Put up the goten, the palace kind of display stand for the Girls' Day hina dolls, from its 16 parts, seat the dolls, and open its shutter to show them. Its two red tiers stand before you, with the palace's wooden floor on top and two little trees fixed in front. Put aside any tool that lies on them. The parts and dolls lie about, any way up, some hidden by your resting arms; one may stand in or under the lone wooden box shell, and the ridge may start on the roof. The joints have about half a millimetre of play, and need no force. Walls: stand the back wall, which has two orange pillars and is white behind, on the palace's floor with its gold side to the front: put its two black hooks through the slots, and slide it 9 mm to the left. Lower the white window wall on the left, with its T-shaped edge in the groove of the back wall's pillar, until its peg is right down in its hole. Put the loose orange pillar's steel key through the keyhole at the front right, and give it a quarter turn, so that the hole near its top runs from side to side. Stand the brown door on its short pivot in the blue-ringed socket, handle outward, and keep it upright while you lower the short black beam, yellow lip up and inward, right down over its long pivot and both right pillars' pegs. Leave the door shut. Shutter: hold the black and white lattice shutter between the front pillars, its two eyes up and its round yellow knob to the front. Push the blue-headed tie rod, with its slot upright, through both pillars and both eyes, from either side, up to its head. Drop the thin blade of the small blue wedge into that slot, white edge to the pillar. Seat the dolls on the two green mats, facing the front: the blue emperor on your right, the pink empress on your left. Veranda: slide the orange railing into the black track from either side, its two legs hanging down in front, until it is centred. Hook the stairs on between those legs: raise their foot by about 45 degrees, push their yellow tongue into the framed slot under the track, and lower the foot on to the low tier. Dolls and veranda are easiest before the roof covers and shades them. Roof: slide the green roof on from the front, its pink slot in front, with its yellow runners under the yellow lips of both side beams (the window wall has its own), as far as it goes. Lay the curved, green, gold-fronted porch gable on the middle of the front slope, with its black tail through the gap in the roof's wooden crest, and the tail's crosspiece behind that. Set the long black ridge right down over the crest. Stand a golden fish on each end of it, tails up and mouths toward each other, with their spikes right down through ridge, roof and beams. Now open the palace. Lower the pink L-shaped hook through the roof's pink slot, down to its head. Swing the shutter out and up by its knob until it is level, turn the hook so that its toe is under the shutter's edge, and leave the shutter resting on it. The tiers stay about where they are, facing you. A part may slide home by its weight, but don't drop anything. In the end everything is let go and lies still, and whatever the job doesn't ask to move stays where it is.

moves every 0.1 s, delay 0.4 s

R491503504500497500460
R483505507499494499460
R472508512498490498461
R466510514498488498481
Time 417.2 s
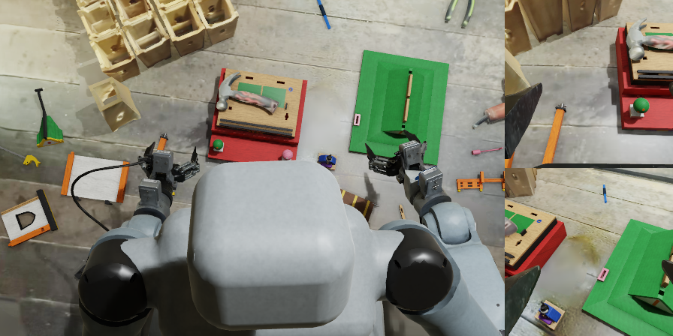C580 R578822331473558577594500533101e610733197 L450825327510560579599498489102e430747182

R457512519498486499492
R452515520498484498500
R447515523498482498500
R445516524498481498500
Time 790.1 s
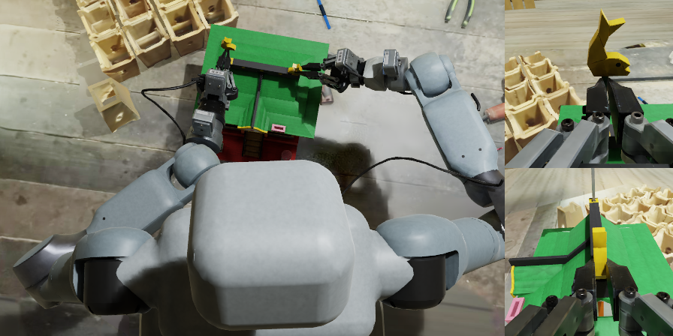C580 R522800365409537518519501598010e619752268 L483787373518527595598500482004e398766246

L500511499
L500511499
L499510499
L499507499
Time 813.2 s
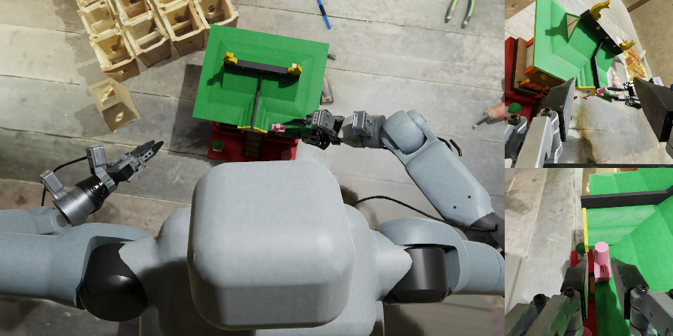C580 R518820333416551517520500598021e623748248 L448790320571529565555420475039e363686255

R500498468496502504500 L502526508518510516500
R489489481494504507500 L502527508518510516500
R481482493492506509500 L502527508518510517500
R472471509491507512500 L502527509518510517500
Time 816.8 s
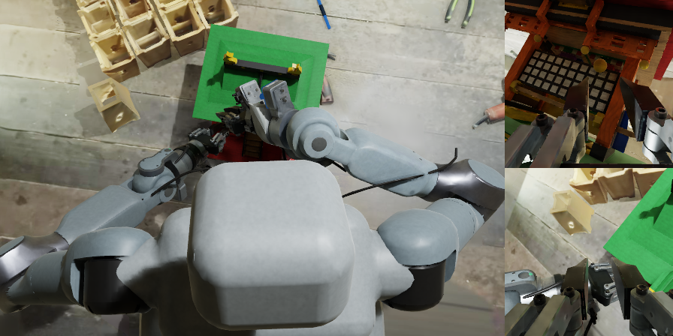C580 R485791335447577535579530554021e609756283 L483846346554557562416535540027e387756246

R543521492503500488500 L499504501
R527525498502500492500 L498502500
R513531503501499496500e504489508 L498502500
R507528506500500497500e501489515 L498502500
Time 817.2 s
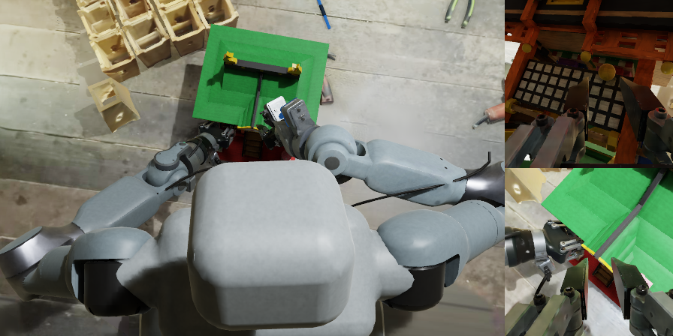C580 R507803332464585539583509556021e621745280 L488851351553557563416529545027e391760250

R508521506500500496500
R503510503
R500504501
hold
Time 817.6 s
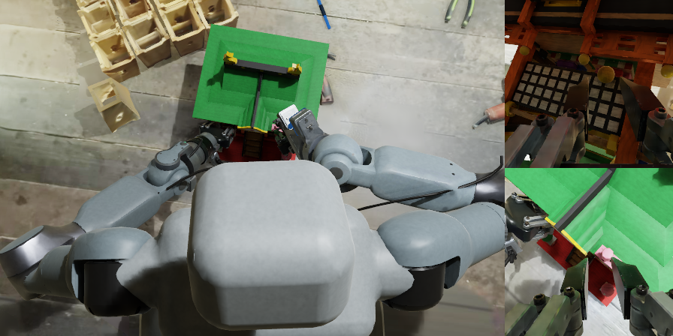C580 R514813332471586541583501556021e624741279 L488851351553557563415529545027e392761250

hold
hold
R498502501501501501500 L501501502
R498504502501502501500 L502503504
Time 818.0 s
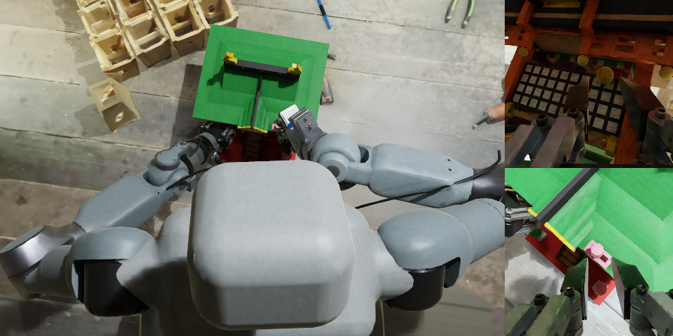C580 R515816334473587542583500556021e624740282 L488851351553557563415529545027e392761250

R498506500499502500500e498496512 L503503504
R498506501499503500500e497494516 L504503503
R499504504 L504504504
R499505502500502499500 L504503503
R499505502501503500500 L503504503499500500500
R497506502e496497511 L504504504
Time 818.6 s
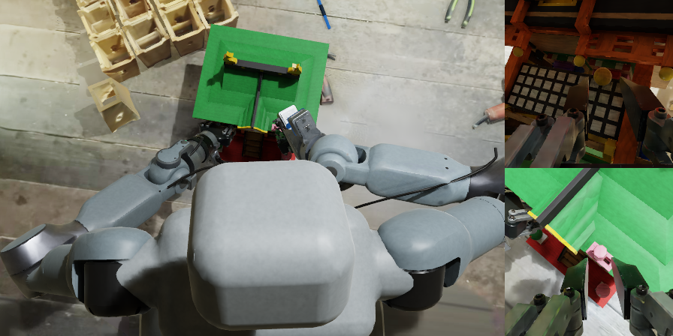C580 R514817334473586542585501553021e623740283 L488852353552557563415529545027e393762251

R499506500499502500500e497494514 L504503504
R499504503500502499500 L503502501
R498505503500503500500 L502501499
R498505501 L502501499
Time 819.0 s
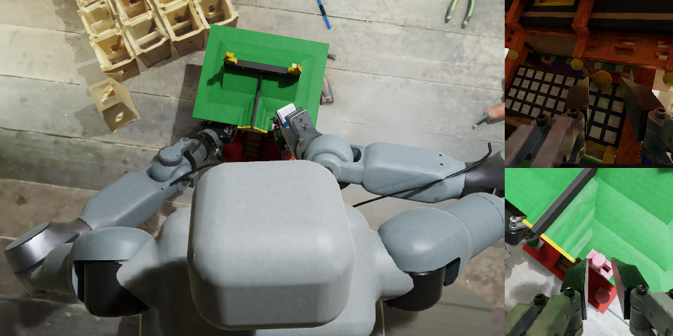C580 R513819335474586544587501550021e621740286 L489853355552557563415529545027e394763252

R500504500500501500494 L501501499499500500494
R501501500500500499494e499497505 L501500499499500500494
R501501499500500499489e499497505 L502499500500500500488
R500500500500500500491 L502499500500500500488
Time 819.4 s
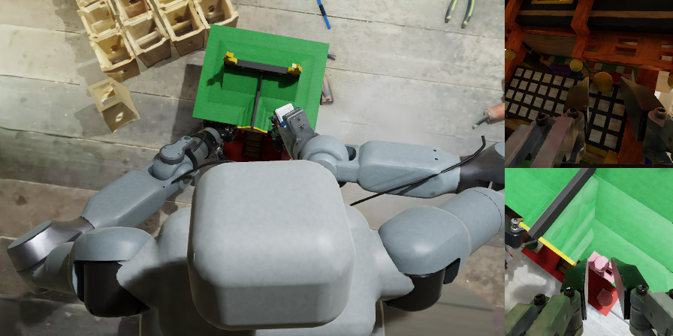C580 R513821336475586544588501548021e620740290 L490854355552557563415529544027e395763253

R500500499500500500492 L501499500500500500489
R500500500500500500493 L501499500500500500491
R500500500500500500495 L501499500500500500494
R500500499500500500495 L501499500500500500494
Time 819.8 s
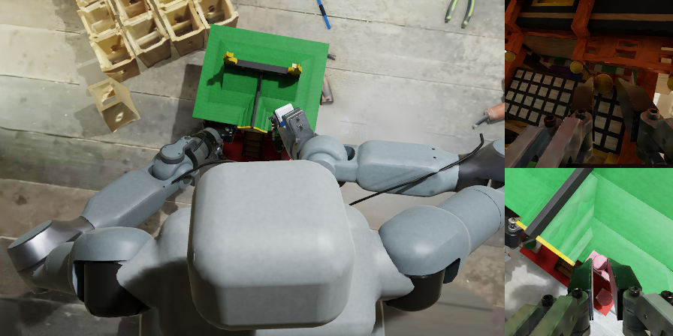C580 R513821336476586544588500547012e620739290 L490854355552558563415529544016e395763253

R500500499500500500504 L501499500500500500504
hold
hold
hold
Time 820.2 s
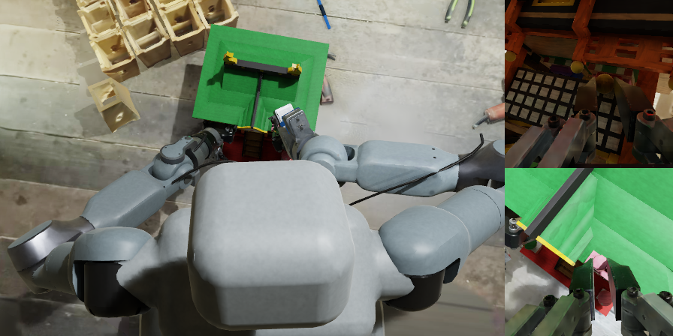C580 R513821336476586544588500547012e620739290 L490854355552558563415529544016e395763253

L500499497501500498500
L500498495502500497500
L498498493503500497500
L498497493504500497500
L499498493504500497500
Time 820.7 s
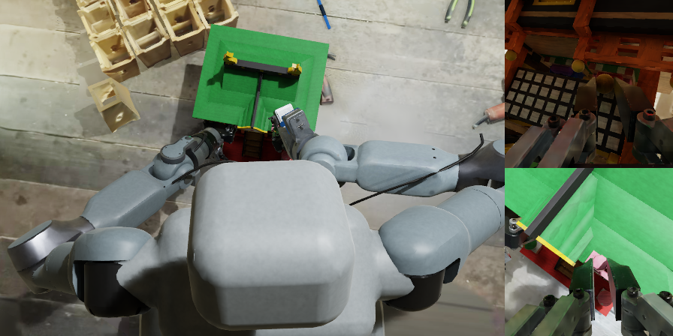C580 R513821336476586545588500547012e620739290 L490854355553557563415529544016e395763252

L499499495
L499498495502500498500
L499496494503500497500
L499495494504500497500
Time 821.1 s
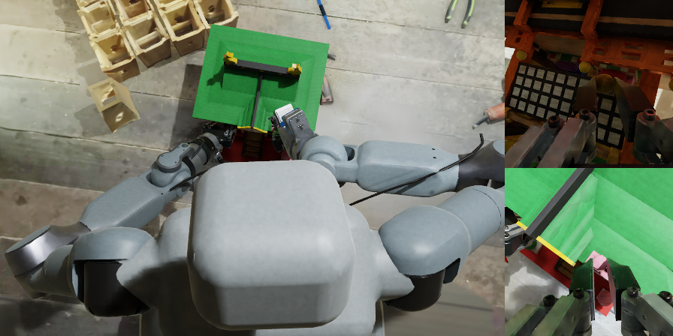C580 R513821336476586545588500547012e620739290 L490853352555552566416530546016e394763250

L499495494504500497500
L499496494504500497500
L499495495504500497500
L499495495504500497500
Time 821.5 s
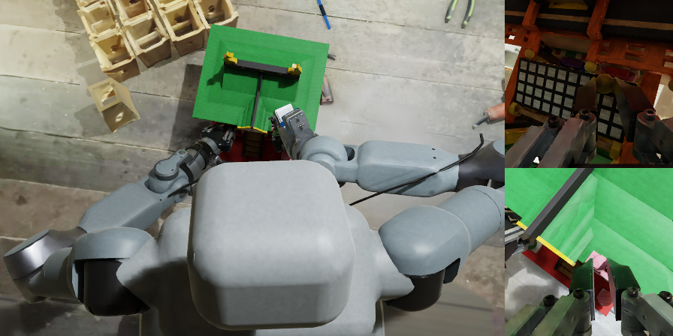C580 R513821336476586545588500547012e620739290 L489851350557547568418531547016e393762247

L499494495504500496500
L499494495504500496500
L499494496504500497500
L499494497504500497500
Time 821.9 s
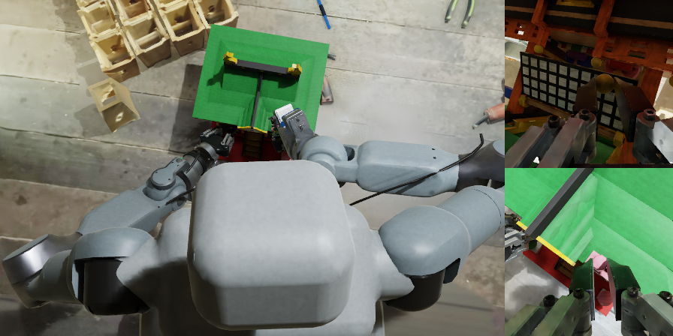C580 R513821336476586545588500547012e620739290 L489850348558541570419532549016e393762246

L499493497504500497500
L499492498504500497500
L499492498504500496500
L499493498504500497500
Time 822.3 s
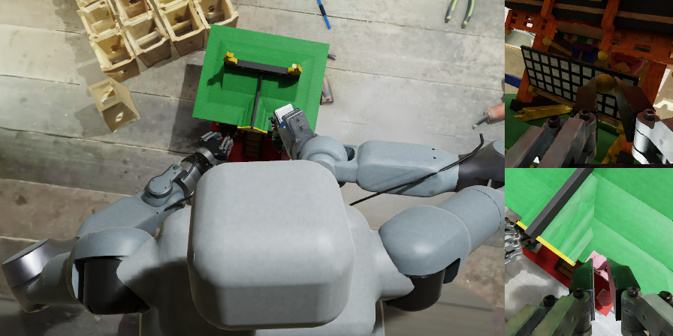C580 R513821336476586545588500547012e620739290 L489847346560535572420533551016e393762244

L499493499504500497500
L499492499504499496500e507504488
L499492499504499496500e509505486
L499492500504499496500
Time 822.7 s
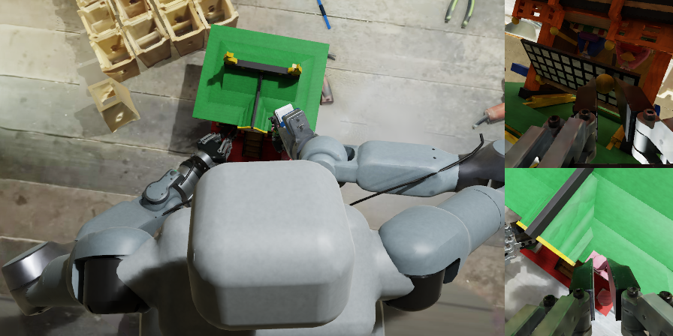C580 R513821336476586545588500547012e620739290 L489845344561528574422533553016e394762242

L499493500504500497500
L499493500504500497500
L500492501504500497500e510505488
L500492501504499497500e512506485
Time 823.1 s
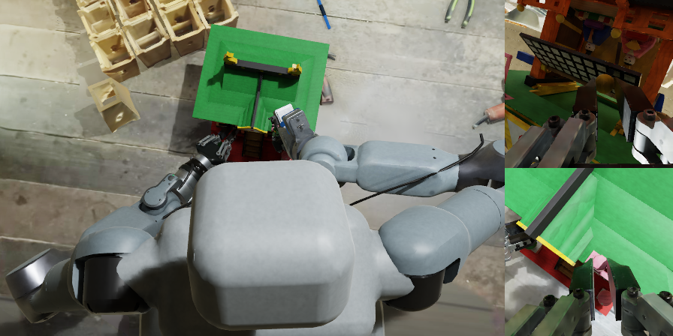C580 R513821336476586545588500547012e620739290 L488842343562521575423534554016e395763239

L499491501504499496500
L499492501504500497500
L499493502
L500493502501500499500e509503486
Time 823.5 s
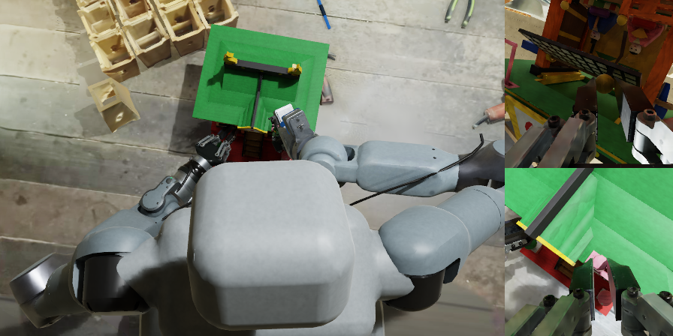C580 R513821336476586545588500547012e620739290 L488838343563514576425534556016e398764236

L500491502e511503483
L499490503
L500490503501499499500
L500494502
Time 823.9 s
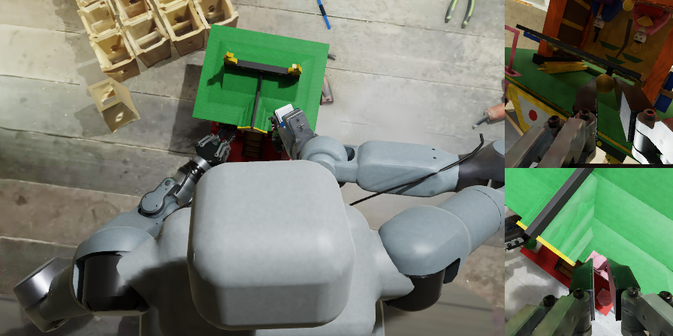C580 R513821336476586545588500547012e620739290 L488836343564511576426534558016e399765234

L500497501e505502495
L499498501e505502496
hold
hold
